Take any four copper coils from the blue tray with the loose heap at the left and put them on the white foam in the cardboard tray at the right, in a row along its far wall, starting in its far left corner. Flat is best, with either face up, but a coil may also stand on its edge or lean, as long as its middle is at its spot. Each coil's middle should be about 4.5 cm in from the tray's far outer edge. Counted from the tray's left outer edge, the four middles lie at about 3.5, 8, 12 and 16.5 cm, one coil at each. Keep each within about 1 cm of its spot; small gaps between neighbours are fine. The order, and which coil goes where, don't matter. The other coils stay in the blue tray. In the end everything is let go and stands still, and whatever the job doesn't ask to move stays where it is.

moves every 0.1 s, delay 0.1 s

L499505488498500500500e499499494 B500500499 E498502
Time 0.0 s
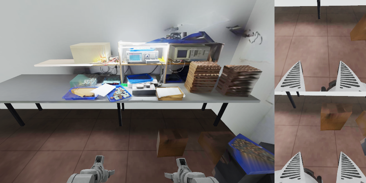C530 R563718346499587548600499504119e555610230 L442716347496587549600503503119e438609228 E500530

L496515457494501501500e497496478
L492528414488501502500e494491458
L490534377483502502500e492484441
L490531356480503502500e490476434
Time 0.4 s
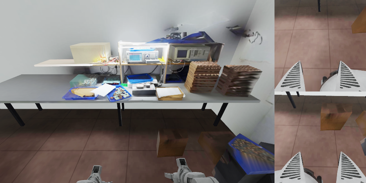C530 R563718346499587548600499504119e555610230 L440724320495592538600505501119e437606216 E500530

L491522350479503502500e490469434
L492511360481504502500e491466441
L496502385484503501500e492469453
L497499424489502501500e495478471
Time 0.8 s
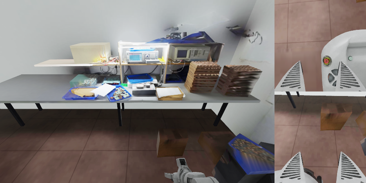C530 R563718346499587548600499504119e555610230 L438729268494599514600507496119e434596196 E500530

L499499467495501500500e498490487
L500499491
L499499498
L499500498
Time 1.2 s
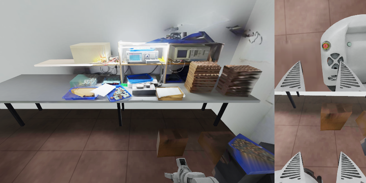C530 R563718346499587548600499504119e555610230 L439729260495599510600506495119e433592190 E500530

L498500498
L498500499
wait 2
R496498504501499501500e500500502
R484490517503497502500e500501506
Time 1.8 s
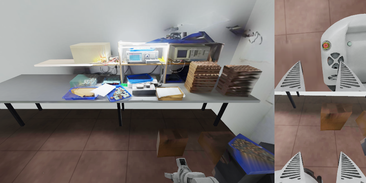C530 R562718346498587548600500504119e555610231 L438729260494599510600506494119e433592190 E500530

R466478535505494504500e500502514
R447463553508491506500e501502522
R431449564511488508500e501502528
R418435569513485509500e502501533
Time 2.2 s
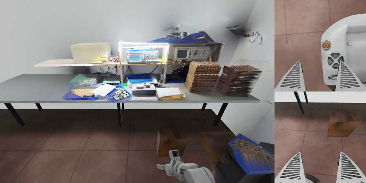C530 R542706363485582556598506517119e555610238 L438729260494599510600506494119e433592190 E500530

R405421570515482509500e503500539
R395407566516480509500e504498545
R390399554516477509500e504495549
R387393539517474507500e505491553
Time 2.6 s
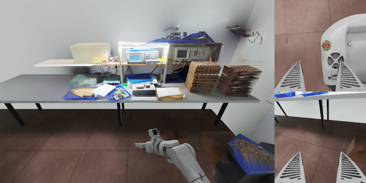C530 R498672385457566562588513546119e556609254 L438729260494599510600506494119e433592190 E500530

R388394520517472505500e507487555
R394400500516470502500e508483557
R403409483515469499500e510478559
R415424467514469496500e511472559
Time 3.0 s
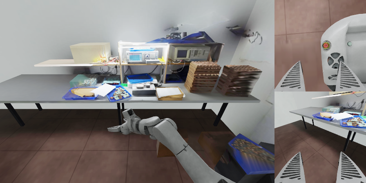C530 R452635382430552549559504581119e558603275 L438729260494599510600506494119e433592190 E500530

R433444456512470493500e513468557
R452464449511471489500e515462556
R474484450510473485500e517457553
R496501455508475482500e518452550
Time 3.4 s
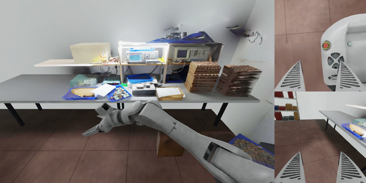C530 R429623358421558523519487597119e563590295 L438729260494599510600506494119e433592190 E500530

R517514464506479480500e519448546
R537522475505482478500e521445541
R555526487504486477500e522442535
R569524499503490477500e523440529
